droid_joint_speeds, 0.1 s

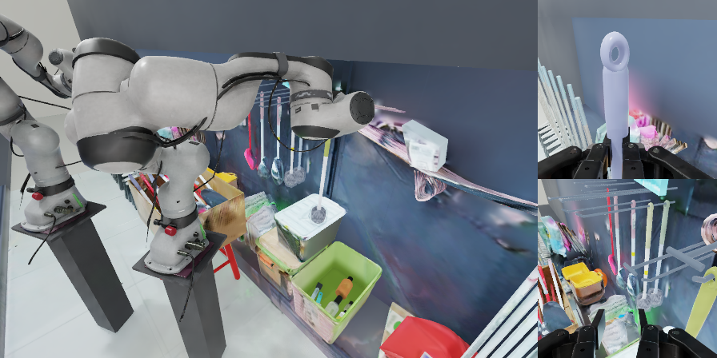R joints 11 -53 -77 -131 13 115 -94, 291 -671 1130, 77 45 -45, 50 -86 -1, 38. L joints -12 -17 29 -144 -13 203 18, 591 544 1245, 90 31 -30, 32 -95 0, 12. Camera -527 -805 1408, 82 28 -50, 32 -95 0

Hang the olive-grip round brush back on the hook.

[0.30, -0.02, -0.24, 0.26, -0.03, -0.01, -0.03, 0.56, 0.00, 0.00, 0.00, 0.00, 0.00, 0.00, 0.00, 0.99]
